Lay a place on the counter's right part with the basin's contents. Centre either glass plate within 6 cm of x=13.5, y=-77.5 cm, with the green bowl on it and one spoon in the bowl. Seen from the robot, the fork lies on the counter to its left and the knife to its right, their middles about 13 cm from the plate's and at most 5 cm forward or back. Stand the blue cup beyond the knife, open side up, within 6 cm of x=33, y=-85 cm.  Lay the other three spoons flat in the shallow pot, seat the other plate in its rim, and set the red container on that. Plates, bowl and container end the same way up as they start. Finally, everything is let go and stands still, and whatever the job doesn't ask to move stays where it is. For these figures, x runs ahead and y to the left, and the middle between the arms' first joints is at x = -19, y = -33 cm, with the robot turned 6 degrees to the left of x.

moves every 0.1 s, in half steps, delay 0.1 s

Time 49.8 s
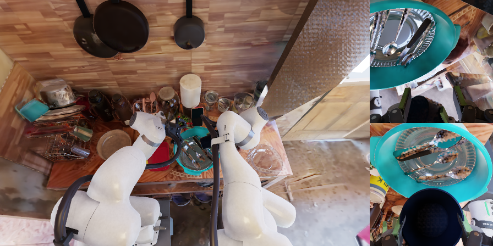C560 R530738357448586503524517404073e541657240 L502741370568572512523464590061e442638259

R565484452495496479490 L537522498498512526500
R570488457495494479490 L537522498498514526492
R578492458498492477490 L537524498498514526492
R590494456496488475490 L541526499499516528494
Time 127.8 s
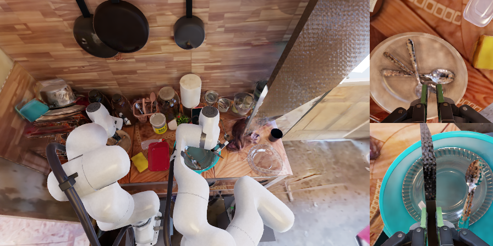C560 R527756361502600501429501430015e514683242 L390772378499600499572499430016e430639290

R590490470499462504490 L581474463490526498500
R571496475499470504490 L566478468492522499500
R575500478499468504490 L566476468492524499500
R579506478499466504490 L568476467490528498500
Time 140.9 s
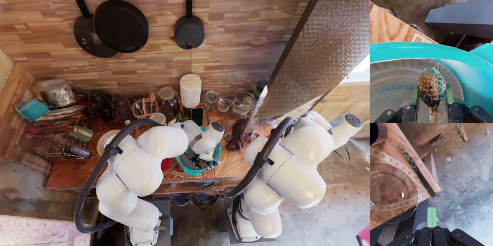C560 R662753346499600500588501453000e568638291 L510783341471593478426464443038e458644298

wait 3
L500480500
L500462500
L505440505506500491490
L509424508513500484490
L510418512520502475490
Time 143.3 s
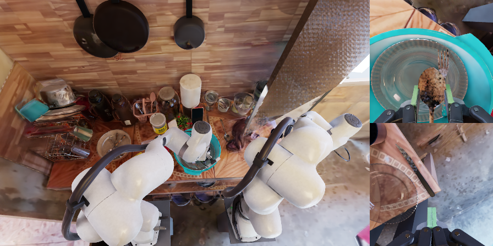C560 R662753346500600500588500453000e567638291 L515762345500600500421500439038e446637268

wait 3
L483502503500490500490
L464502508502480498490
L437502516505464497490
L418500521507450497490
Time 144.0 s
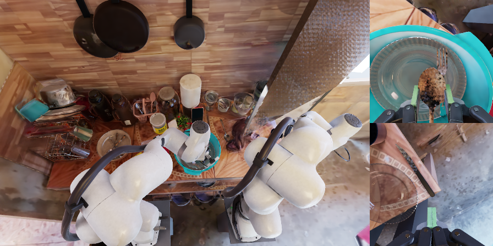C560 R662753346500600500588500453000e567638291 L513762346501600500423501436038e446637267

L405496523507442497490
L399494524509440497490
L399494524508438499490
L399496522508438499490
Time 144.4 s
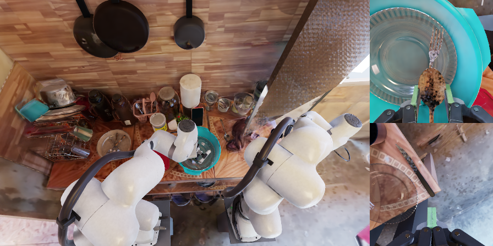C560 R662753346500600500588500453000e567638291 L500762349503600502441504419038e443638261

L399496522508438499490
L401496522509438497490
L401496522507436497490
L401496522507436497490
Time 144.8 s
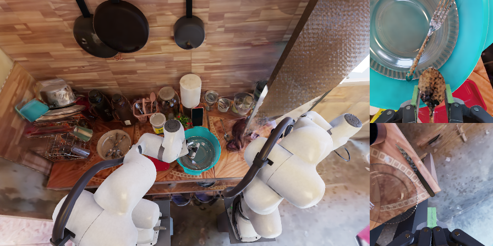C560 R662753346500600500588500453000e567638291 L486762353504600506467507406038e442639255

L401496522507438497490
L401498522506438499490
L412520520506442499490
L420542519506446499490
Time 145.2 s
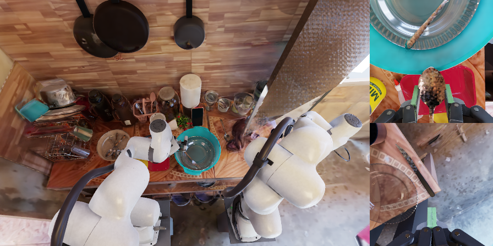C560 R662753346500600500588500453000e567638291 L472762356504599510495510401038e442640251

L443546513504458499490
L468564507502472500490
L489574504500482500490
L502582502498488502490
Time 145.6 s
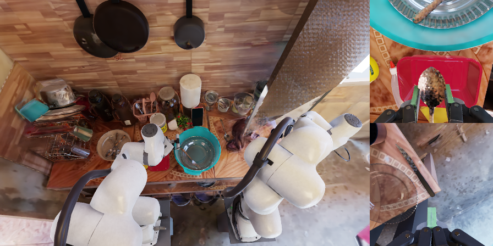C560 R662753346500600500588500453000e567638291 L463768358503599514512514402038e444639252

L508576503496492501490
L510568504496492501490
L509558506496494501490
L509550506496494501490
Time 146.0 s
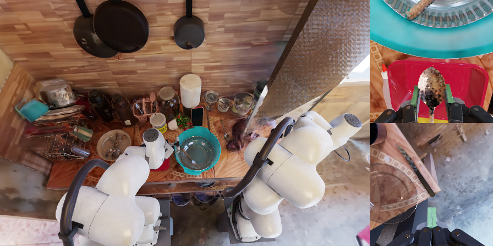C560 R662753346500600500588500453000e567638291 L462777357503599514514514402038e444638262

L509538506496494501490
L507532507496494501490
L507530507
L507528509
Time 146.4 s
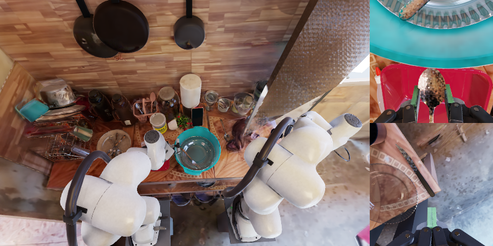C560 R662753346500600500588500453000e567638291 L463782357503599514515513402038e445637269

L509530508
L509530508
L509524508
L509520508
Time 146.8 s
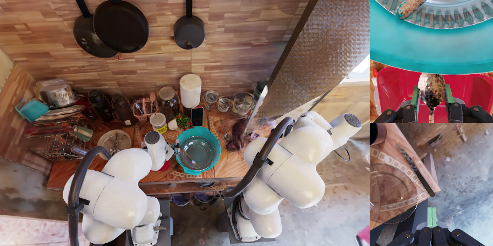C560 R662753346500600500588500453000e567638291 L462785357503599514515513402038e445637272

L509514508
L509510510
L509508510
L509508510
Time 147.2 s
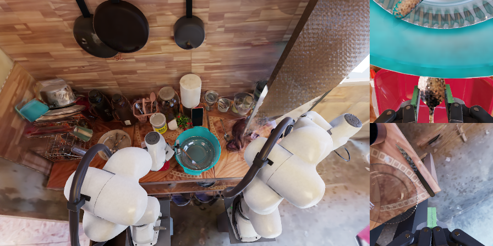C560 R662753346500600500588500453000e567638291 L462786357503599513516513402038e445637274

L509506510
L509506508
L505504505
hold
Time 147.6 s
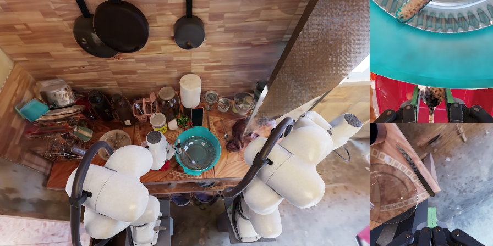C560 R662753346500600500588500453000e567638291 L463786358502599513517512402038e446637276

hold
hold
hold
hold
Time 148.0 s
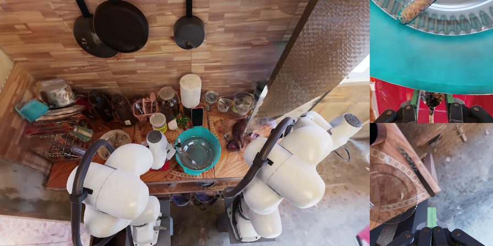C560 R662753346500600500588500453000e567638291 L464787358502599512517512402038e446637277

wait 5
L498498498502502500514
L498498498502502500512
L498498498502502500512
L499498496500502500506
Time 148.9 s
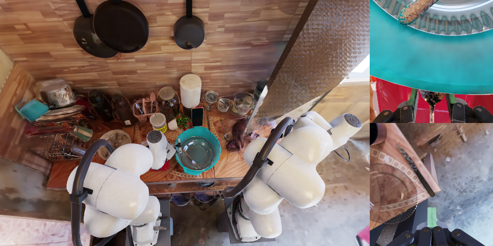C560 R662753346500600500588500453000e567638291 L464787358502599513517512402047e446637277

L497498495
L499498496
L499500496
hold
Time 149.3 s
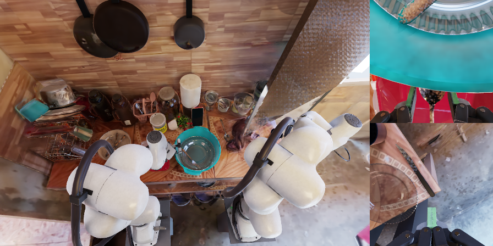C560 R662753346500600500588500453000e567638291 L464787358502599513517512402050e446637277

hold
hold
hold
L500468500
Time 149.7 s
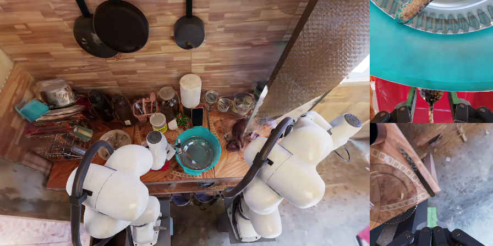C560 R662753346500600500588500453000e567638291 L463787358502599513516512402050e446637276

L500438500
L506402499496514497500
L512376502496526497500
L522388502495540495500
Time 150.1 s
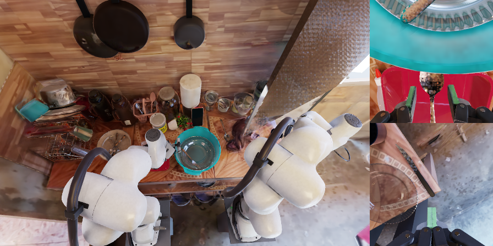C560 R662753346500600500588500453000e567638291 L463780358503599512513511401050e445637268

L526412500493548495500
L531440499491552492500
L533458499487552492500
L538466502485554493500
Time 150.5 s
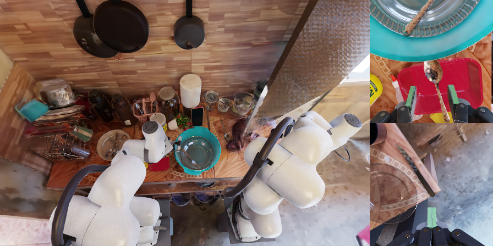C560 R662753346500600500588500453000e567638291 L467767358507599509489510401050e441639255

L544468503485554493500
L557472501485554493500
L567478501485554493500
L582488497485552493486
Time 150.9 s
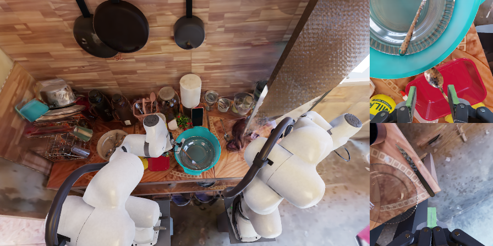C560 R662753346500600500588500453000e567638291 L473761356512599501462506408050e439638255

L592494497485552493486
L573502500487538496488
L571506501486532498488
L564508502488528498490
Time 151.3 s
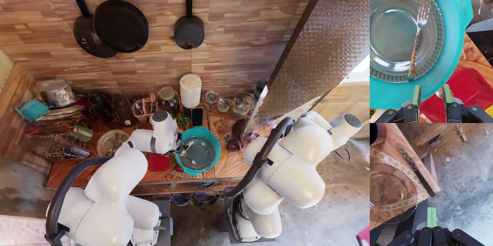C560 R662753346500600500588500453000e567638291 L484759354514599495440504420034e438638259

L563506500488526498492
L559506501488522498500
L548508502490518500500
L540508504490514500495
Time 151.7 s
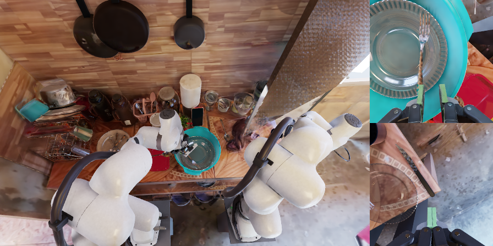C560 R662753346500600500588500453000e567638291 L492759353514598490430503428025e439637264

L536508504492512501495
L532508505492510501500
L530506505492508501500
L530506505492508501500
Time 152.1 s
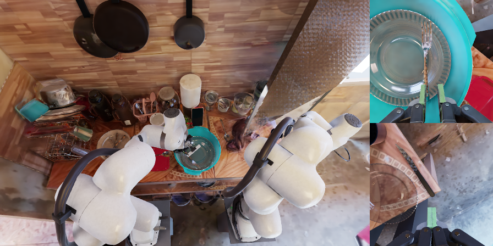C560 R662753346500600500588500453000e567638291 L496759352514598488426503433020e440637267

L530506505492508501500
L526508504492506501500
L519508505494504501500
L515508507494502501500
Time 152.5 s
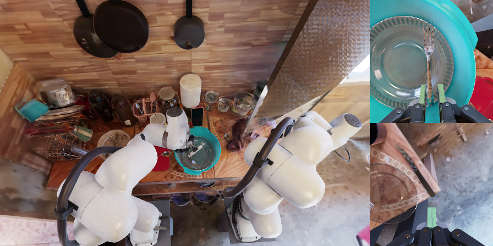C560 R662753346500600500588500453000e567638291 L499759352514598487423502436020e441637268

L511508506494500501500
L509508506494500501500
L509508506494500501500
L507506507
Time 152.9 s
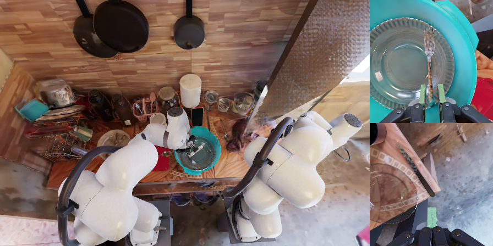C560 R662753346500600500588500453000e567638291 L500759352514598486423502437020e441637269

L505506507
L501502506
L497500504
hold
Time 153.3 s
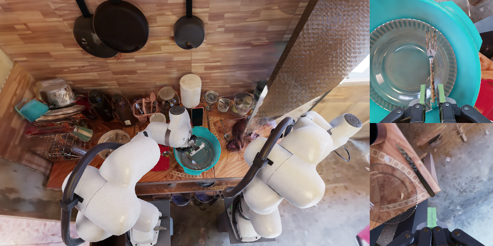C560 R662753346500600500588500453000e567638291 L501760353514598484422500437020e442637272

L496498499
L498498498
L498498498
L498498498
L498498498
L498498498
L498498498
L498498498
L498524498
L499550496
L501574496
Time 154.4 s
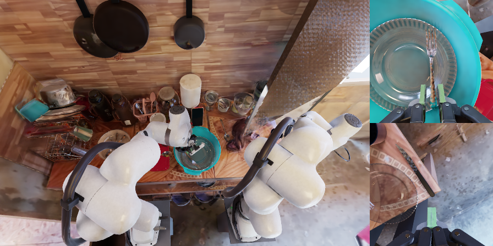C560 R662753346500600500588500453000e567638291 L501761353513598483423500437020e443637273

L502588498
L504584503
L508574503
L510562504
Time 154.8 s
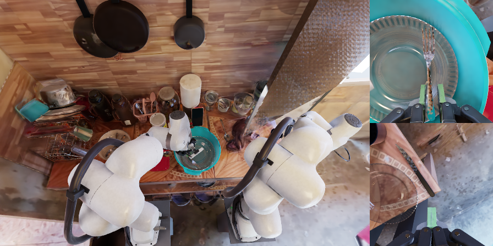C560 R662753346500600500588500453000e567638291 L500770351513598483423499436020e445637277

L510554502
L508542501
L508536501
L508534501
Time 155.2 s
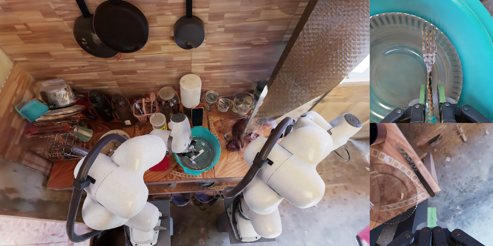C560 R662753346500600500588500453000e567638291 L501776351513598483423499436020e447638282

L508534501
L508534501
L506536499
L506532499
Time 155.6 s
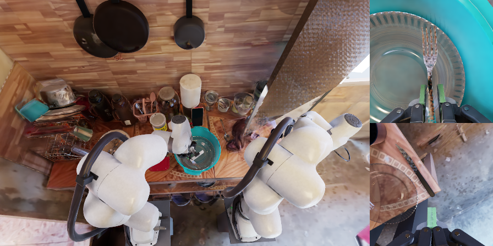C560 R662753346500600500588500453000e567638291 L501778351513598483423499436020e448638284

L506526501
L506520501
L506516503
L506514503
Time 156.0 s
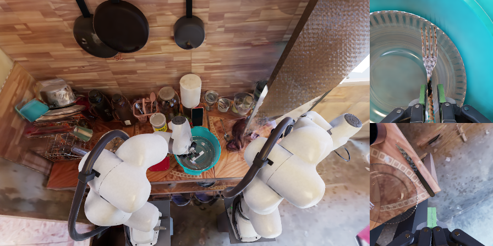C560 R662753346500600500588500453000e567638291 L501780351513598482423499436020e448639285

L506514503
L506514501
L504510499
L502506500
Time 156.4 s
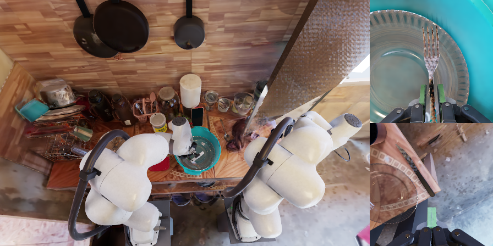C560 R662753346500600500588500453000e567638291 L502781351513598484423500437020e449639286

hold
hold
hold
hold
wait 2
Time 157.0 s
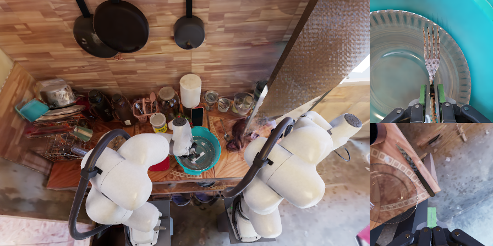C560 R662753346500600500588500453000e567638291 L502782351513598484423500437020e449639287

hold
hold
hold
L500498500500498500480
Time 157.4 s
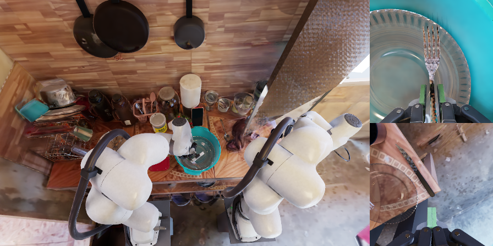C560 R662753346500600500588500453000e567638291 L502782351514598484423500437020e449639287

L500498500500498500480
L500498500500498500483
L500498500500500500491
L500498498500500500492
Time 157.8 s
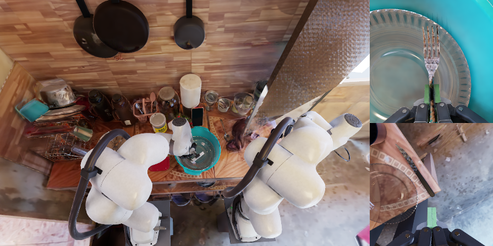C560 R662753346500600500588500453000e567638291 L502782351514598484423500436008e449639287

L500498498500500500492
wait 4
L500478500
L500460500
L507438505
L515422510
L528410525
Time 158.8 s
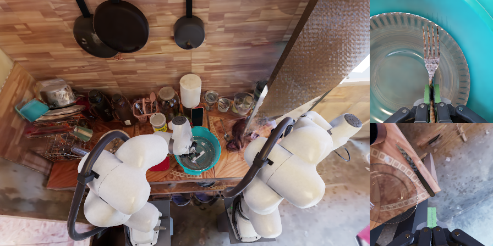C560 R662753346500600500588500453000e567638291 L503777352514598485422502437008e448638284

L539404535
L539418537497496506492
L533434534497498508492
L517464523497498508492
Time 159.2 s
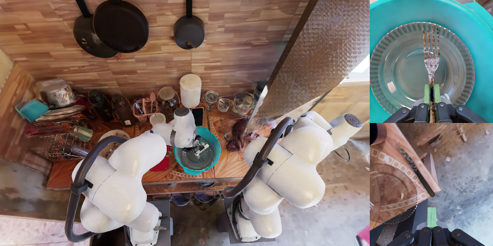C560 R662753346500600500588500453000e567638291 L509764356517597485422504437008e446637279

L506486513497498508492
L497500506496498510492
L495506503496498510492
L495506505496498510492
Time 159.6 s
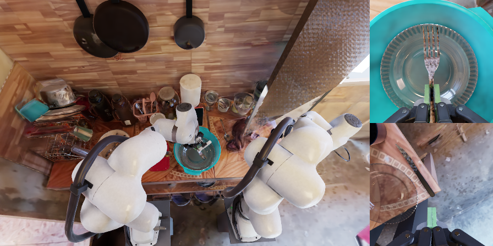C560 R662753346500600500588500453000e567638291 L511760358516597485422503437008e446637279

L497506506499498506492
L499506506
L499506504
L499504504
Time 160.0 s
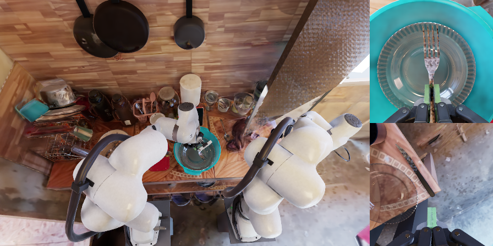C560 R662753346500600500588500453000e567638291 L511760358514598484423500436008e446638280

hold
hold
hold
hold
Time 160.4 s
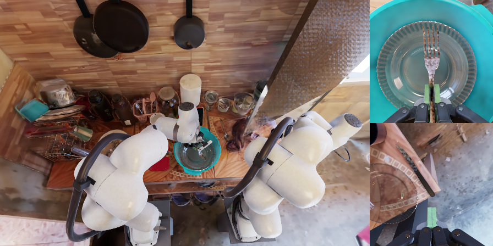C560 R662753346500600500588500453000e567638291 L511761358513598484423500436008e447638281

hold
L527494494500490500492
L556492491500480500492
L583490487500472500492
L600490486500468498492
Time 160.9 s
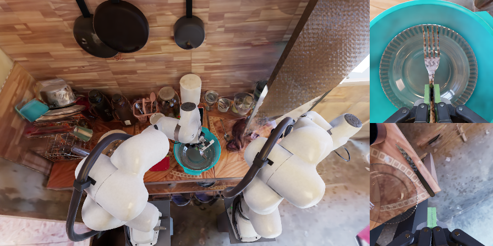C560 R662753346500600500588500453000e567638291 L514760357513598485427499432008e447638281

L607492487500464498492
L580498493501472496492
L582500493501472496492
L584500493501470496491
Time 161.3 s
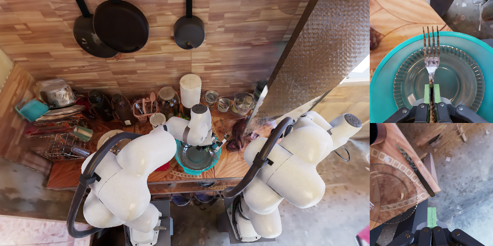C560 R662753346500600500588500453000e567638291 L527758355515598487438499422008e450638282

L599496492501466496491
L580498493500474498492
L582498495500472498492
L586500496502470498491
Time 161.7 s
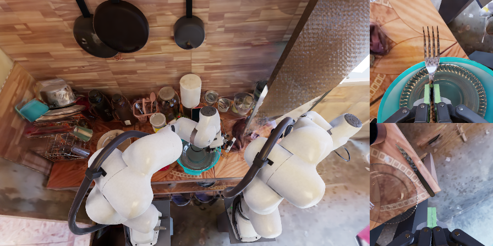C560 R662753346500600500588500453000e567638291 L538756353517598489449499414008e452639284

L594498495502466498492
L603502490502460498491
L607504489501454496491
L580508495501464496492
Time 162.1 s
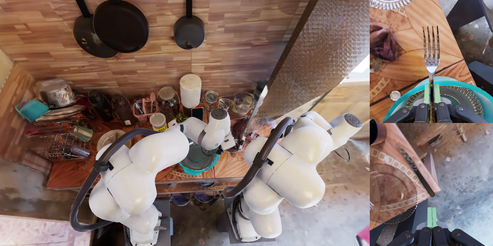C560 R662753346500600500588500453000e567638291 L550755351518598493465500406008e455640288

L567514497501462496492
L559520501500456498492
L555524501500450498491
L551528498500446498491
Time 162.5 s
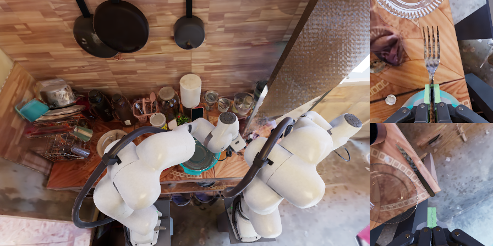C560 R662753346500600500588500453000e567638291 L559756350519598497485500401008e459642291

L547530500501446496492
L542532501501444496492
L540532503501444496492
L540532503503444496492
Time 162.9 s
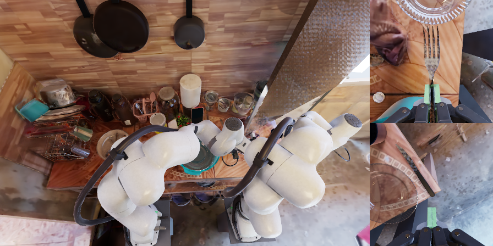C560 R662753346500600500588500453000e567638291 L565760349519598502513500401008e462644294

L542532503503444496492
L542532501503444496492
L542530501501444496492
L542530501501446496492
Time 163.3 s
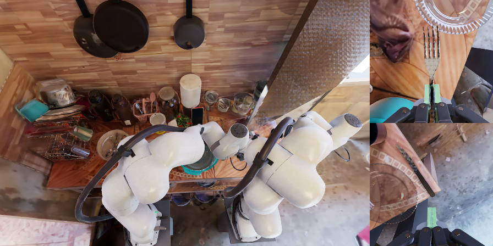C560 R662753346500600500588500453000e567638291 L569764349517598508540500408008e466645296

L542530501501446496491
L542532503503446496492
L544532501503444496492
L544532501503444496491
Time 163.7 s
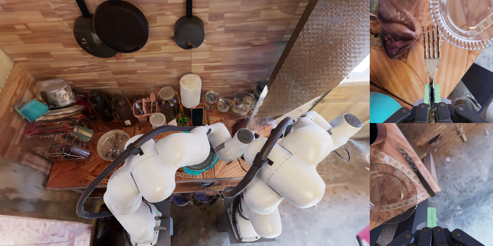C560 R662753346500600500588500453000e567638291 L574768348515598513564501423008e470648297

L542532501500446498492
L540532501500446498492
L538532500500446500492
L538532500502444500492
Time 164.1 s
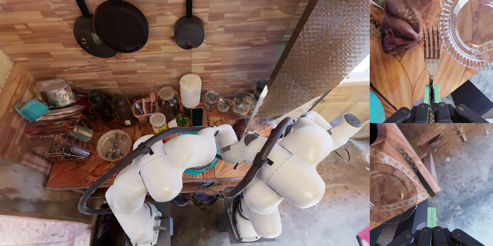C560 R662753346500600500588500453000e567638291 L579772348512598517583500444008e476651298

L538530500502446500492
L538530500502446500492
L538540500502446500492
L538552500502446502491
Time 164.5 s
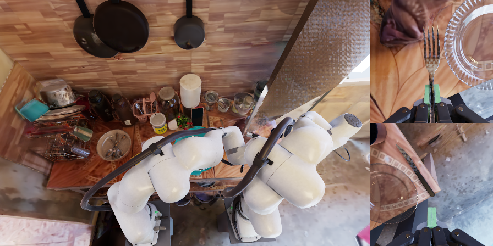C560 R662753346500600500588500453000e567638291 L583776347507598519595499469008e482655298

L530572503502460502492
L524586504502476502492
L515590505504488501491
L513574506504494499491
